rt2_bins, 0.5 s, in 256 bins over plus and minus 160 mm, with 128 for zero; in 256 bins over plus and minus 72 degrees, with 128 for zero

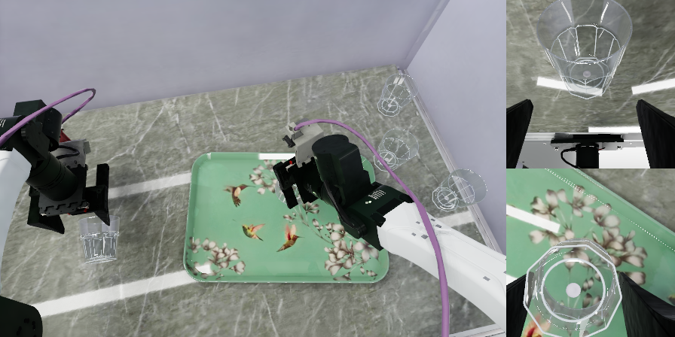R 408 -149 100, 71 28 -65, 36 -93 0, 72. L 392 291 114, -5 0 -100, -3 -100 0, 86. Camera 153 2 743, 41 -9 -91, -20 -98 1

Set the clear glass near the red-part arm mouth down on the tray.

0 127 128 112 128 127 128 164 113 129 82 128 127 127 0
